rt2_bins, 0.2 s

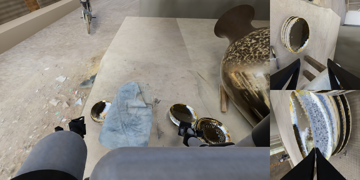R 494 -287 94, 77 -25 -59, -57 16 -80, 2. L 424 371 253, 90 0 -44, 44 0 90, 49. Base. Camera 62 61 901, 69 0 -72, 0 -100 0

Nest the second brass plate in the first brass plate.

0 130 129 129 128 127 128 255 128 128 128 128 128 128 111 128 128 128
